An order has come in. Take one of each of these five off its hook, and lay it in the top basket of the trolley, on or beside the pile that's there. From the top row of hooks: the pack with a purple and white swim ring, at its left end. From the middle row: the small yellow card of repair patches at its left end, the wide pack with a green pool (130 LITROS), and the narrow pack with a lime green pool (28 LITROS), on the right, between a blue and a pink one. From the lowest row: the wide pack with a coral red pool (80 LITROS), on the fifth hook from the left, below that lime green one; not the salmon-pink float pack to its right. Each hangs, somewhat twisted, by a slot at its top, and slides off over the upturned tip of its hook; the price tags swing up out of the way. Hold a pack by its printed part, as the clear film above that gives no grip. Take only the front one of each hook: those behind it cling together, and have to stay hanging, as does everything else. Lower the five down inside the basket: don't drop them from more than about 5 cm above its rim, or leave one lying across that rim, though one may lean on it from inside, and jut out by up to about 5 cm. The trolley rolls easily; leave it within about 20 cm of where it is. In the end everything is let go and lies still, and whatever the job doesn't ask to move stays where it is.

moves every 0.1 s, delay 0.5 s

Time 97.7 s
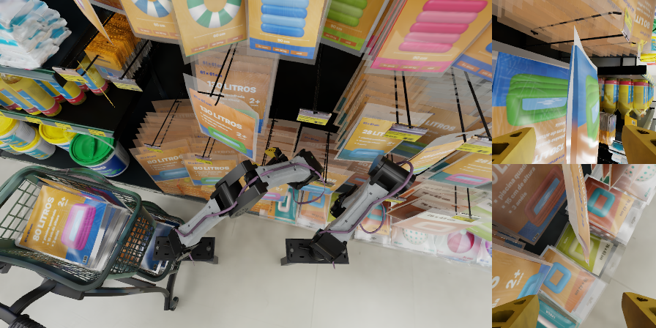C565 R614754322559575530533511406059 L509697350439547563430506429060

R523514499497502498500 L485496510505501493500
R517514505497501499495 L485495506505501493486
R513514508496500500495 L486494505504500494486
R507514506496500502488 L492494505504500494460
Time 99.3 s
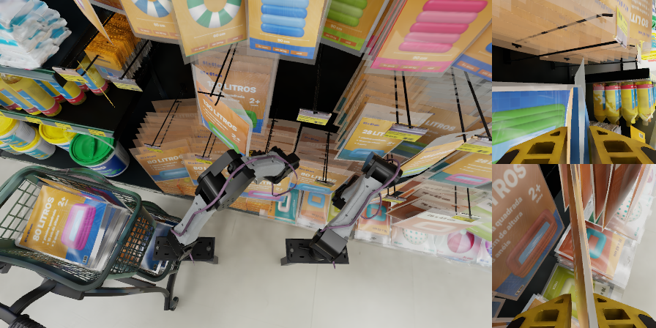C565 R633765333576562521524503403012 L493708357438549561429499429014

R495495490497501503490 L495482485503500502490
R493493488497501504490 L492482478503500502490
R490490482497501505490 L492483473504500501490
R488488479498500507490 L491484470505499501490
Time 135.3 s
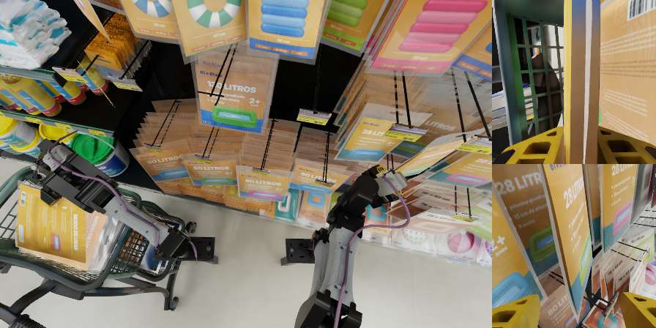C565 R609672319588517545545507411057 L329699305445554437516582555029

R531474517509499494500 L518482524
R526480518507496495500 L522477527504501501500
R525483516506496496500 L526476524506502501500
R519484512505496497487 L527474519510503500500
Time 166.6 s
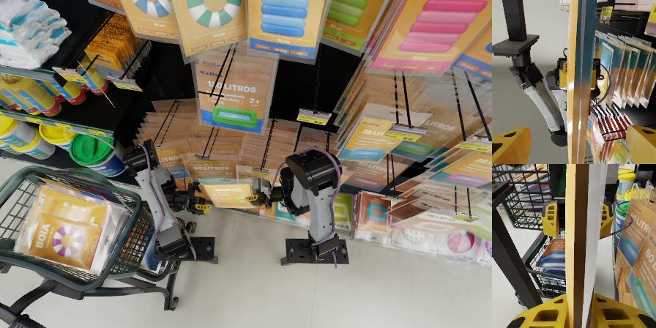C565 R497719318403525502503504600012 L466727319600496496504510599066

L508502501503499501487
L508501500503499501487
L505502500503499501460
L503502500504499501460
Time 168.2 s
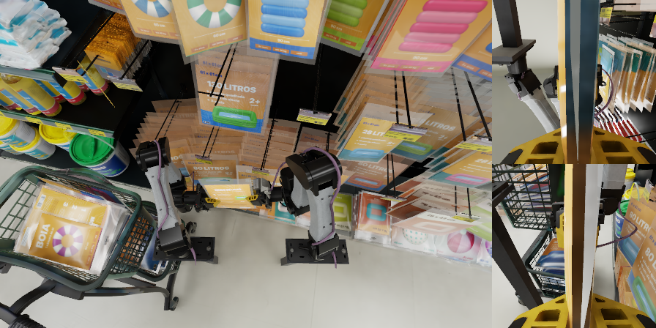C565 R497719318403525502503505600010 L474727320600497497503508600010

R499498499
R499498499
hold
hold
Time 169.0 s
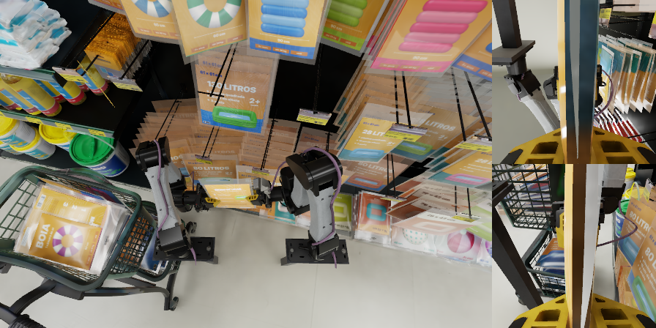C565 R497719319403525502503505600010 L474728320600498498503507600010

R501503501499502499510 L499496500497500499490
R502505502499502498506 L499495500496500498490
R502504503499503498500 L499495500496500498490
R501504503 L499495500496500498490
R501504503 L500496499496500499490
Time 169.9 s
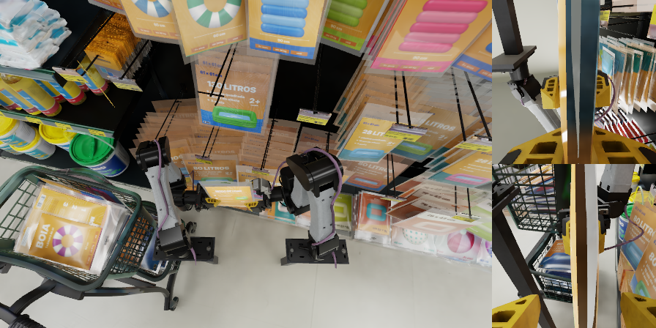C565 R496718318403524499500504600058 L474729320600499497503502600011

R520494498 L475483506502505518490
R520493496 L477486502500505517490
R519494494500497502500 L473484504501504520490
R518496491498496501500 L470483504500503521490
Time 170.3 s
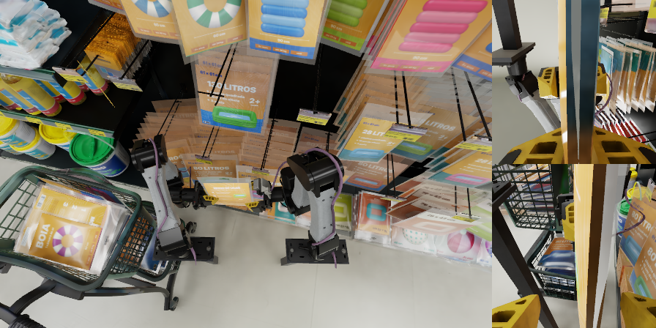C565 R498719318403526501503505600058 L471723322600502497503502600011

R515497491498496501500 L474487503500503518490
R515494493498496502500 L471484504502502519490
R515494493498496502500 L469482502501501520490
R513495493498497503500 L474483501500500517490
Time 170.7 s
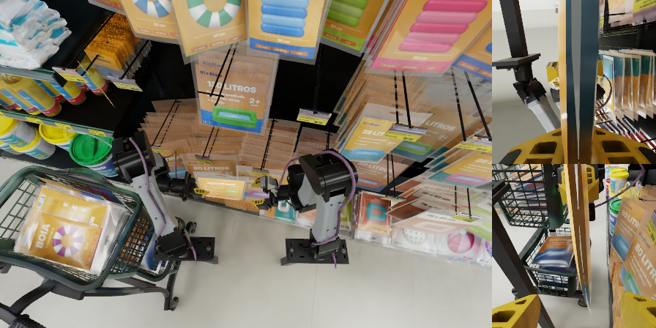C565 R503717320404526505506503600058 L464716325598516494506497600011

R513494492498497503500 L471479502502500518490
R513493491497497503500 L469478502502500519490
R511492494498498503500 L473481502502499516490
R512490494498498504500 L470478503504499518490
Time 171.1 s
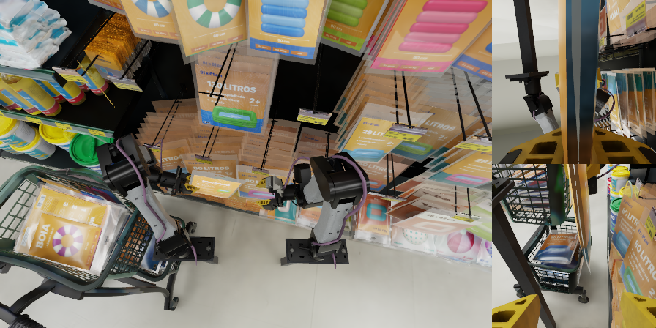C565 R508716320404527504505503600058 L455709326592537491511495599011

R512490492497498504500 L468477502505499519490
R510490494497498504500 L473481503505498516490
R506490493497499504500 L469479505507498518490
R501492491497499504500 L467477505508498519490
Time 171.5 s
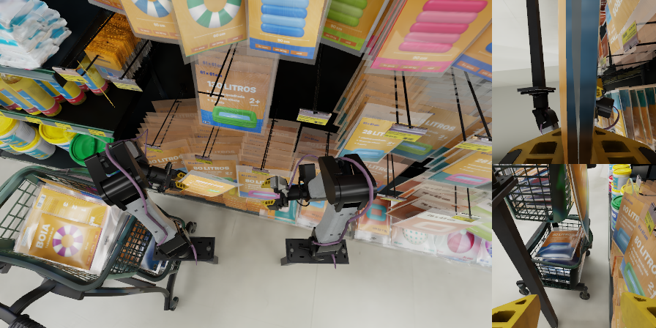C565 R513716319404528503504503600058 L446703326583555492514493599011

R500493493497499504500 L471481507507498516490
R500492495497500504500 L468478508509498518490
R500492496497500504500 L466476508509498520490
R500493498498500504500 L469479508509498518490
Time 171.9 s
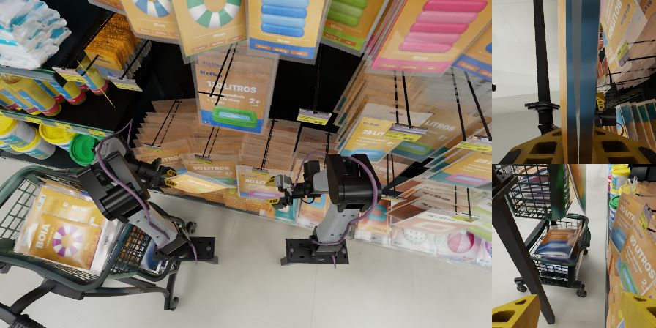C565 R516715320404528503503501600058 L437696326573569495516491598011

R500494500499500503500 L466476509510497520490
R500496501 L464474507510497521490
R500498502 L467477508509498518490
L464474508511498520490
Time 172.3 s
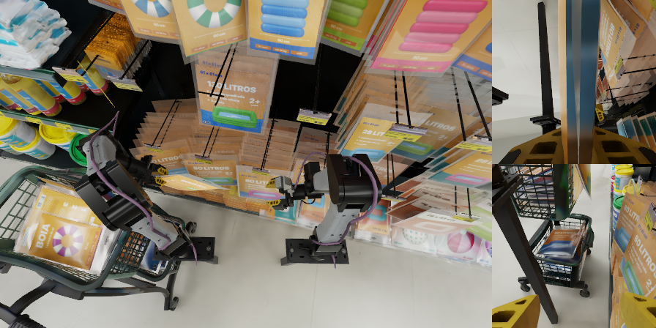C565 R517715318404527501502503600058 L429690326561579499518488598011

L463471507511499521490
L466474507510499520490
L463470507511499522490
L461468506511500523490
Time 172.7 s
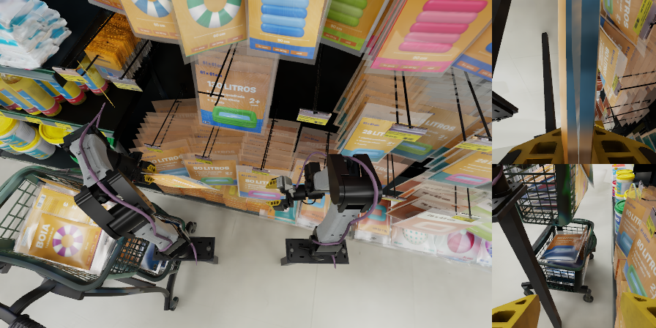C565 R516713318403524500502505600058 L420683326546589505519485597011

L461469507511500521490
L458467506511500523490
L457465505510500524490
L457465504510500524490
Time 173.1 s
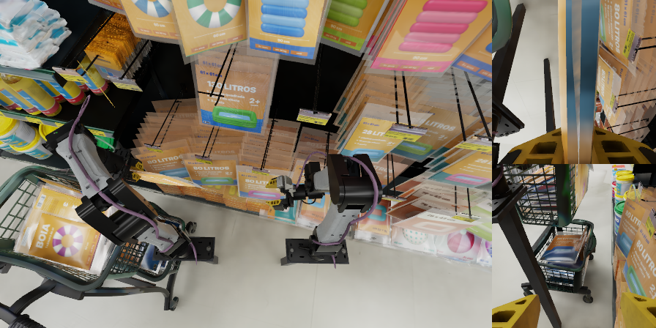C565 R516713318403524501502505600058 L412676326531594511520482596011

L454462503510500525490
L453461501509501526490
L450460500508501527490
L449460499506501527490
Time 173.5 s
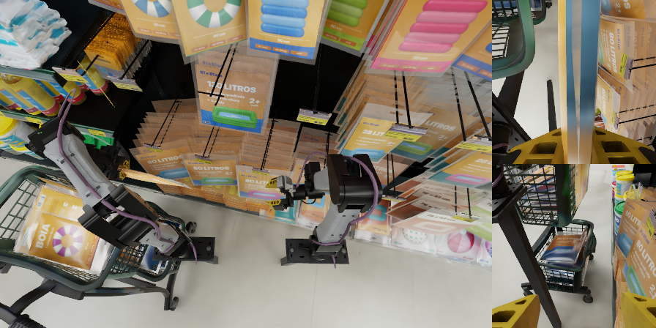C565 R516713318403524501502505600058 L403669325516597515522481596011

L447460497505500527490
L446461497503500527490
L454471501503500522490
L451475499500500521490
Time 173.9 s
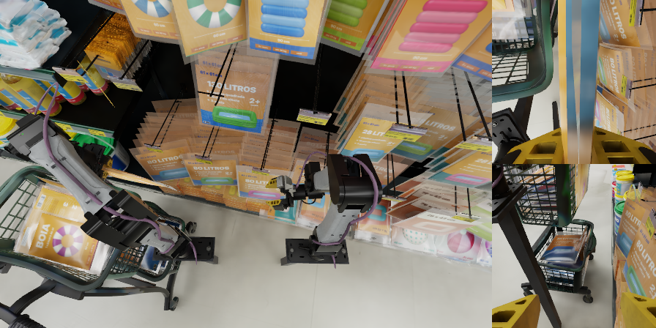C565 R516713318403524501502505600058 L394660322500598519525482595011

L448475497498500522490
L441471494496499525490
L437474491493498526490
L435478489490497525490
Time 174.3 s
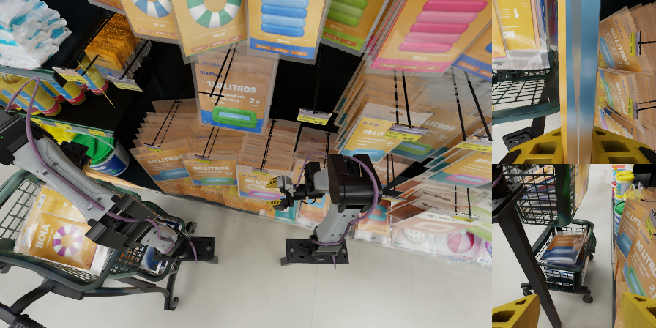C565 R516713318403524501502504600058 L384650318483596520528486595011

L439483490490496523490
L438491491488495521490
L437498491486495520490
L440496495488495519490
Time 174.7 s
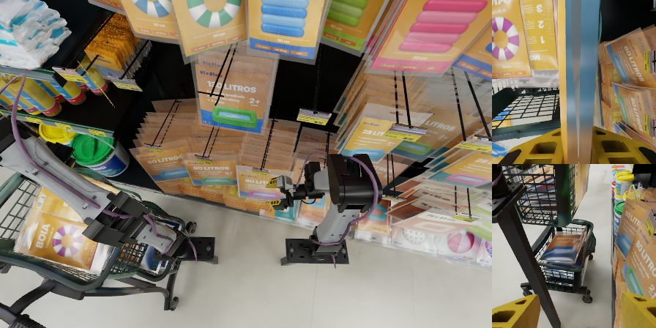C565 R516713318403524501502504600058 L375646314472595514529495596011

L439502495487495519490
L439505495486495519490
L444504496488495519490
L445512495486495517490
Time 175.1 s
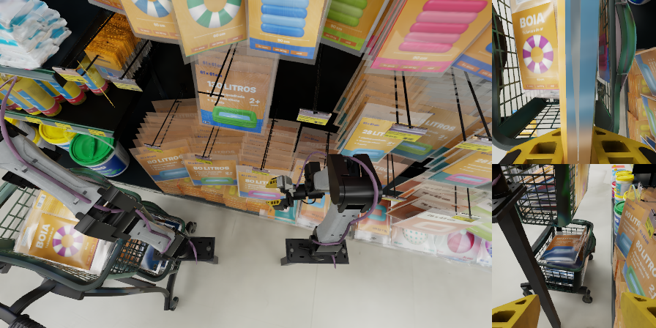C565 R516713318403524501502504600058 L365647308465594498527512595011

L445519495485494515490
L446519496486494515490
L447523496486494515490
L449525495486494515490
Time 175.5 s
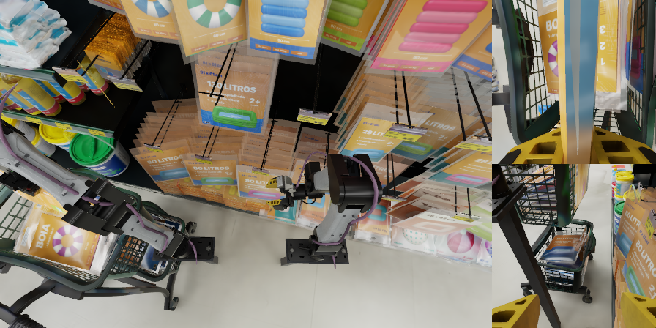C565 R516713318403524501502504600058 L357652304463591481525529592011

L450527494485494515490
L455516497489495516490
L456518497489495516490
L457520496488495516490
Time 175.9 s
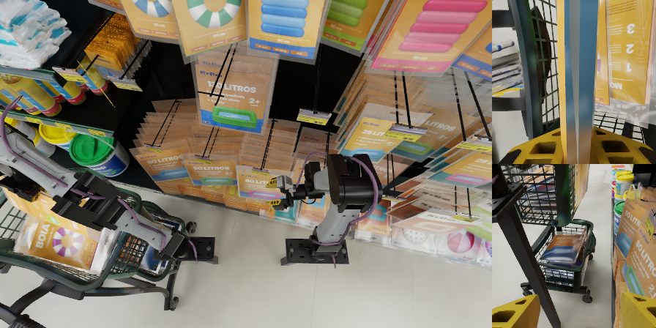C565 R516713318403524501502504600058 L350662301465587465524545586012

L456528494486494516490
L460525495488495515490
L460527494488495515490
L459525493487495516490
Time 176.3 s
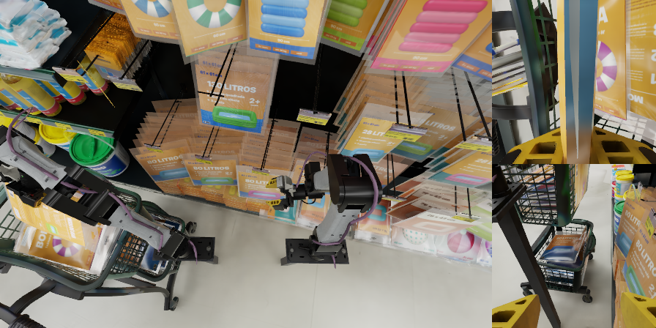C565 R516713318403524501502504600058 L344672298467582453524556580012

L457527492486496517490
L460523493488496516490
L463519496491497516490
L466513497493498516490
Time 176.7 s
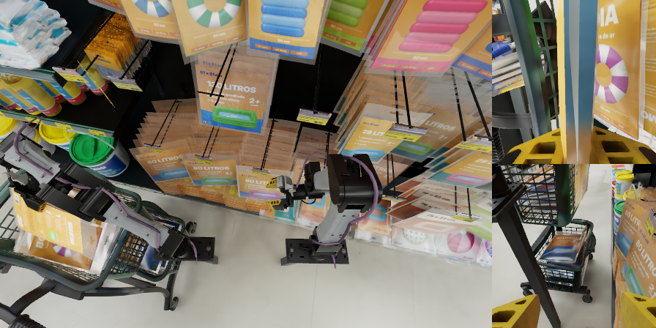C565 R516713318403524501502504600058 L339683296469575441523566571012

L467510499495498516490
L468508500496498515490
L469506500496498515490
L471505500497499515490
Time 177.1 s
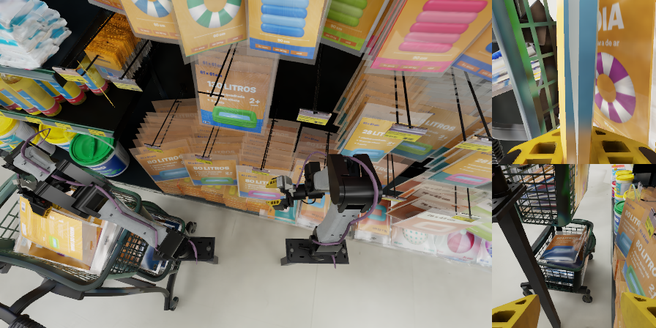C565 R516713318403524501502504600058 L335694293472567432524574563012

L474505500497499513490
L475506500498499513490
L475508501498499512490
L476509501498499512490
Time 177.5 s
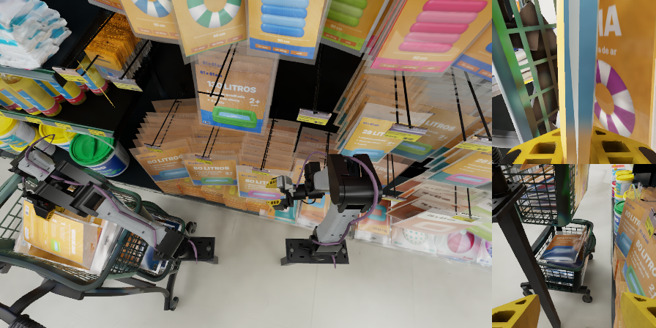C565 R516713318403524501502504600058 L332699292473564428523577559012

L477508501499499512490
L478506501499499511490
L479505502500499511490
L479504502500499511490
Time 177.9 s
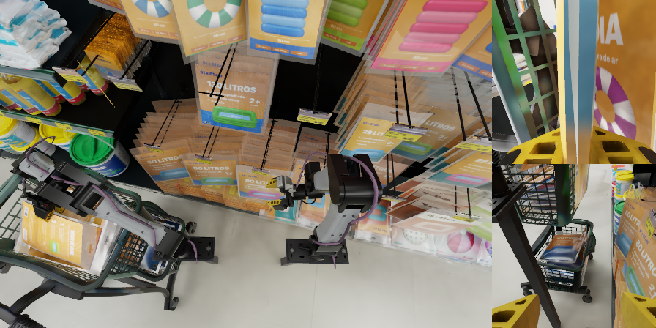C565 R516713318403524501502504600058 L330701292472562426523579557012

L481504502501499511490
L481504502501499511490
L482503503501500511490
L485502504501500510490
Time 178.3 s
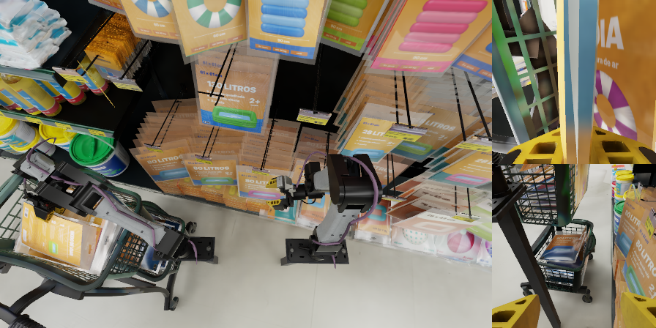C565 R516713318403524501502504600058 L329702291472560425522580556012

L488500505502500508490
L492499504502500506490
L495498503501500504490
L497497502
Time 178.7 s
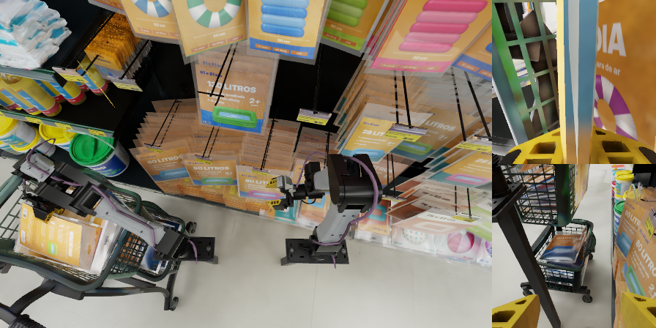C565 R516713318403524501502504600058 L328703291472559424521581555012

L500497501
L501497500
L501498499
L501498499
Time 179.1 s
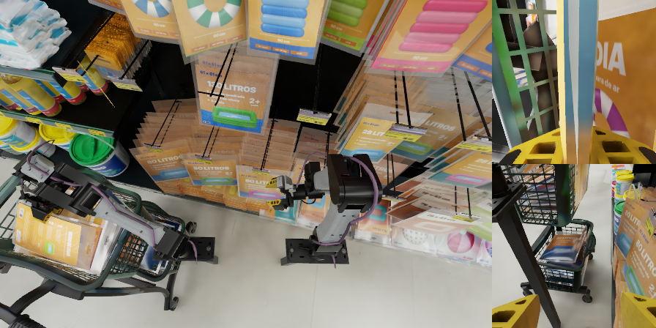C565 R516713318403524501502504600058 L325704291468558425515581556012

L501498498
L502499499
L502499498
L502499499
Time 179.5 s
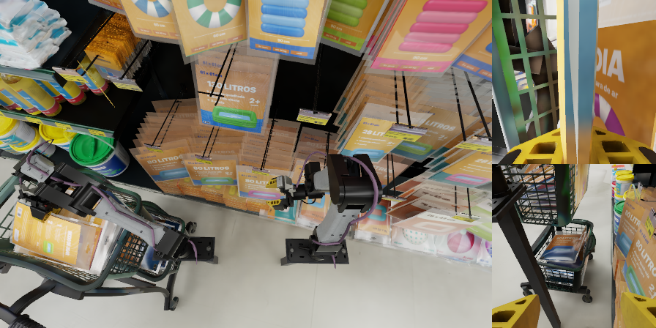C565 R516713318403524501502504600058 L324704292467558425513581557012

L501500499
hold
hold
hold
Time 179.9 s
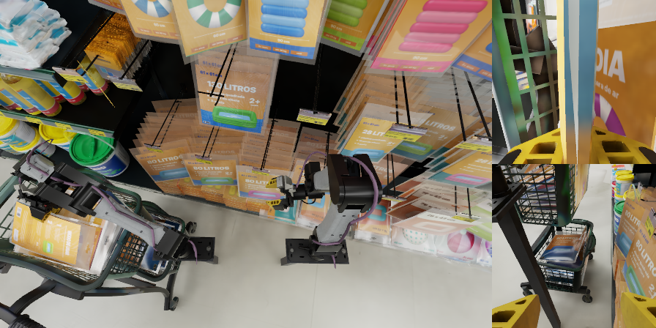C565 R516713318403524501502504600058 L324704292467558425513581557012

L500500500500500500530
L500500500500500500530
L500501500500500499522
L500502501
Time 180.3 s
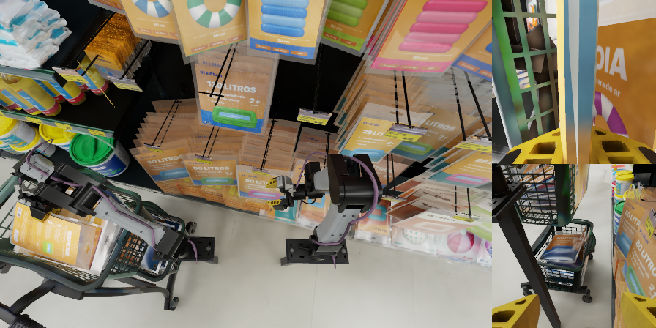C565 R516713318403524501502504600058 L324703292467557425513582556012

L501503501
L501503502
L503500506
L505496511
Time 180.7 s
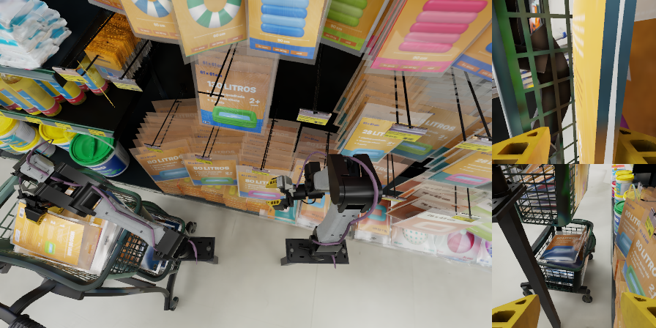C565 R516713318403524501502504600058 L324703291467556424513582555040

L509489519
L513485527
L517480531506502500500
L521478530509503499500
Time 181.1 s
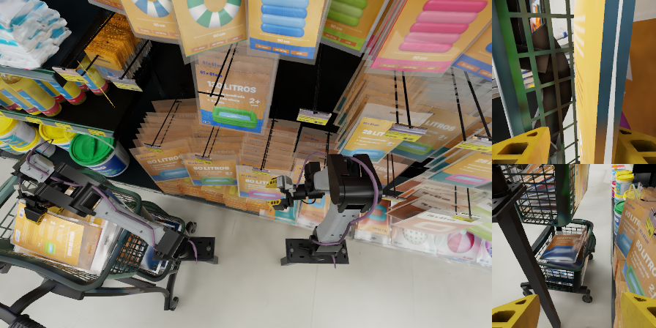C565 R516713318403524501502504600058 L324703291467556424513583555040

L524478528515506500500
L524470529522507503500
L524467533526510506500
L520469540529512508500
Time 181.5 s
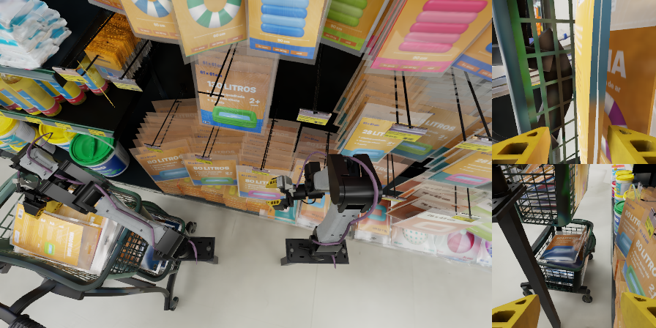C565 R516713318403524501502504600058 L325698297465556425512582555040

L521479545529514508505
L521487547528516508505
L521489548528517508505
L520487548529517509500
